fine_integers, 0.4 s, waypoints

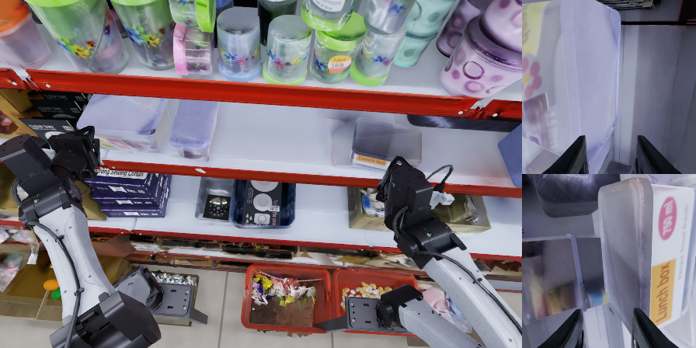R 311 -284 136, 90 -26 -34, -32 10 -94, 32. L 307 443 178, 94 5 -35, 35 1 94, 32. Camera -81 37 743, 49 1 -87, 6 -100 3
31072,-28413,13579,-12705,17008,-11904,3164,30657,44349,17764,14383,15053,10538,3183

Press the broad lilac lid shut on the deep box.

done
